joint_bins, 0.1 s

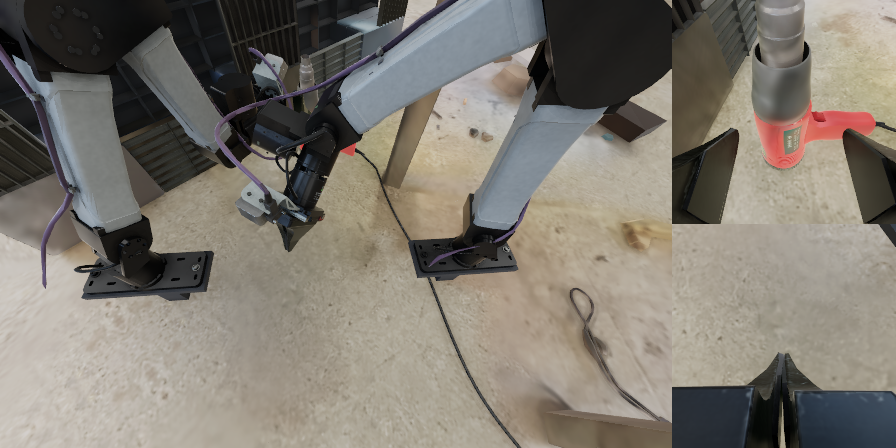R joints 69 101 58 -30 -48 -66, 21 45 162, -62 45 -64, 60 80 -2, 0. L joints -35 116 38 75 -2 0, 401 36 191, 83 -55 -6, -55 -84 -1, 86. Camera -189 -9 572, 52 -8 -85, -8 -100 4

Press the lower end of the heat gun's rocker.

128 128 128 128 128 128 0 128 128 128 128 127 128 255
